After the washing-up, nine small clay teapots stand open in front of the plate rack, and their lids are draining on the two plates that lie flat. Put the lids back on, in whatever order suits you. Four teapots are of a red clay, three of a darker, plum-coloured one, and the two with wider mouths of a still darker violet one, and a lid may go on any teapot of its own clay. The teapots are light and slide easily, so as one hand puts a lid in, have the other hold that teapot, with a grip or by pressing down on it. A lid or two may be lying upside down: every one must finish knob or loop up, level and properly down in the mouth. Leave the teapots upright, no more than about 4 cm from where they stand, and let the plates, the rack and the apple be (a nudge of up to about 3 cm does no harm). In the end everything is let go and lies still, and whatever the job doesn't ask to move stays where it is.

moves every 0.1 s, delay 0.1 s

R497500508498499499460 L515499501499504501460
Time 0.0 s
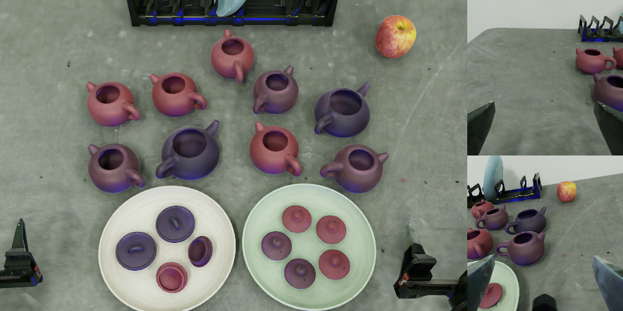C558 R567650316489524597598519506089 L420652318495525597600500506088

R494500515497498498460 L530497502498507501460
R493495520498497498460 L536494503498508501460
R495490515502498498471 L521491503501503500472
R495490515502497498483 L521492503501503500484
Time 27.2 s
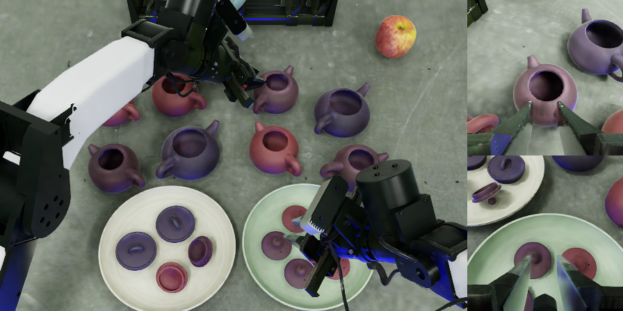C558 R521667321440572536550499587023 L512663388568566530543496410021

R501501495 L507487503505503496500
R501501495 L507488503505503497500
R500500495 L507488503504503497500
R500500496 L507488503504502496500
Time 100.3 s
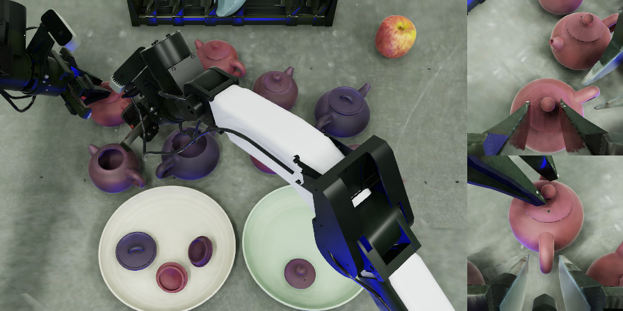C558 R459673376441573536553501585026 L447666385556573539558499419025

R501486502 L499486496503501499500
R504477500502500502500 L494475493506501499500
R515472498 L496470495507501499500
R525471497502501502500 L503466500509502498500
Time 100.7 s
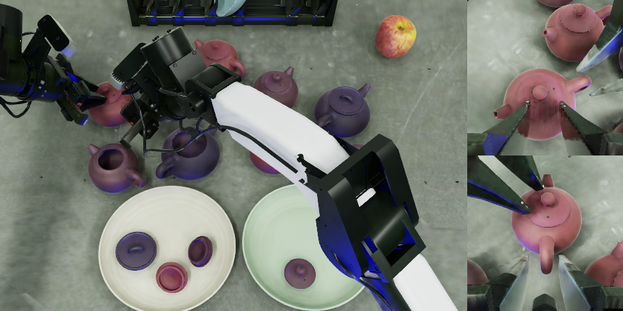C558 R460668376440571537553500585026 L445665381555574539559499419026

R520483500 L506474503507502497500
R517489501 L515477494505502497500
R518492496 L524476484504501497500
R522490496500501500500 L531471480505501497500
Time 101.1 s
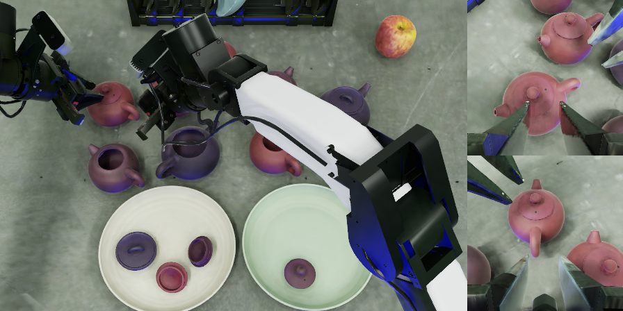C558 R467662375440571538554500584026 L447661377554574540558501419026

R516488500 L523473490506501497500
R516490499 L521477489505500497500
R520493496 L524480484504500497500
R524492497 L531477480505501496500
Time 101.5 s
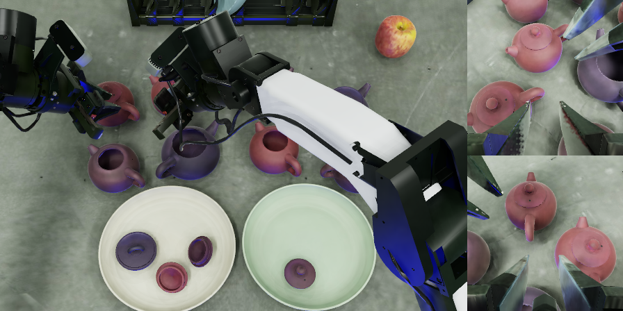C558 R474659373440571538555501584026 L456657369554574539558501419026

R518491500 L523478489506501496500
R517493499 L522480489505500496500
R519494496501500501500 L526482484504500496500
R524493496 L532481479504501496500
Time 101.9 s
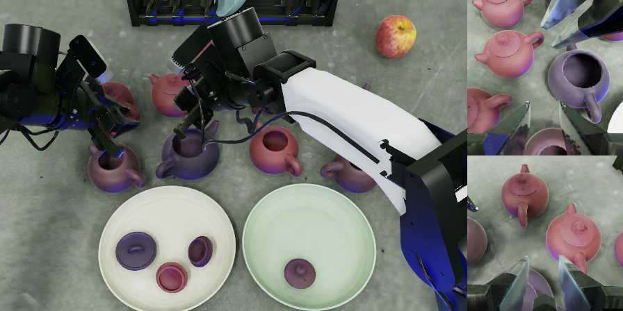C558 R481657372440570539555501584026 L464655361554575539558501418026

R518493499 L524481487505500496500
R517494498 L523482488505500495500
R520496496 L527483484505500495500
R524495496501501501500 L532483480504500495500
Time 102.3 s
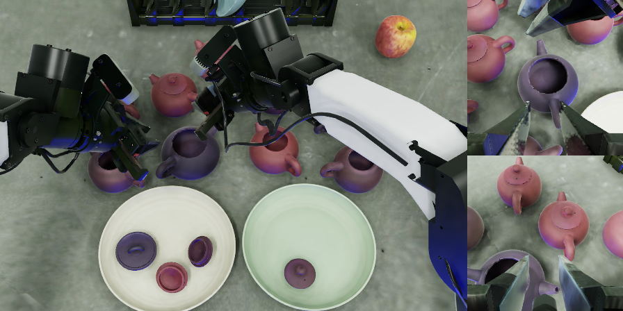C558 R489655370440570539555501583026 L472655352554575539558501418026

R518495498 L524483488505500495500
R517495498 L524484488504500495500
R520496496 L527485484504500495500
R525496496 L533486478504500495500
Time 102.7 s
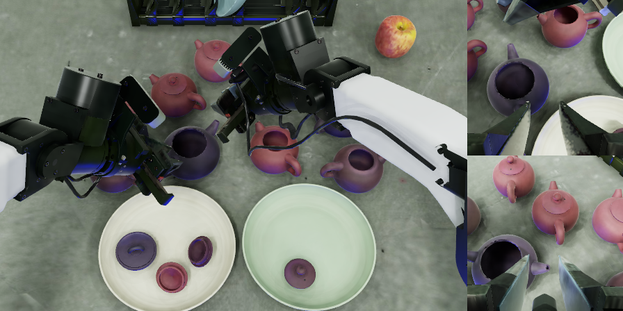C558 R496654369440569540556501583026 L481655343553575539557501418026

R518496498 L525485487504500495500
R517496497 L525486487504500494500
R520497495501500501500 L528487484504500494500
R524497495 L534488479503500494500
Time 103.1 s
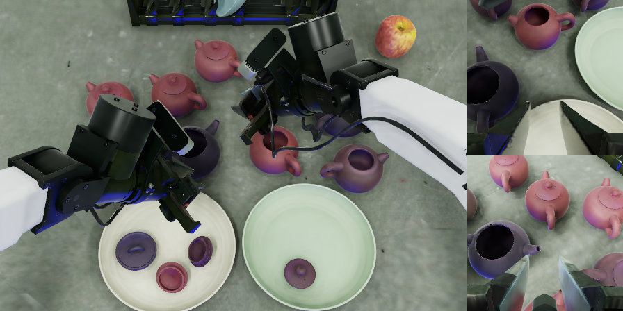C558 R504654368440569540557501582026 L489656335553576539557502418026

R517497498 L525486487503499494500
R517497497 L525489487503499494500
R520498495 L528491484503500493500
R525498495500501500500 L534493478503501493500
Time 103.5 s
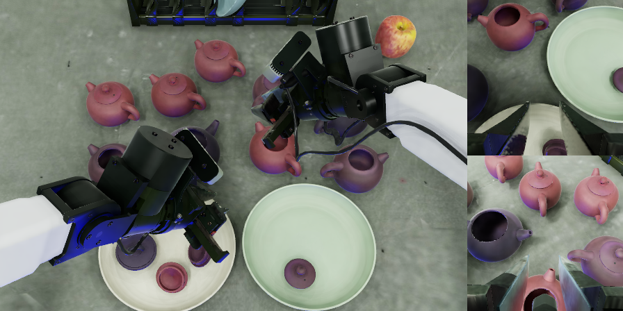C558 R511653367440569541557501582026 L497658326552576539558503418026

R518499496 L526491486502500493500
R517500495 L526494487502499494500
R520501494 L529498484502499494500
R524500494500500501500 L532501480501500494500
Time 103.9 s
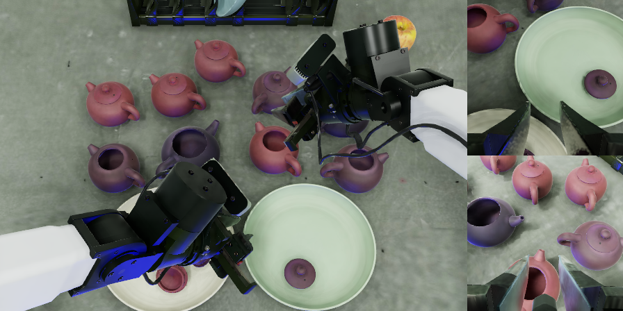C558 R519653365441569542558501581026 L505661318552575540557503418026

R518500495 L526496486501500493500
R514500495 L523495491501499493500
R512500495 L521497492501500493500
R513500496 L520498492501500493500
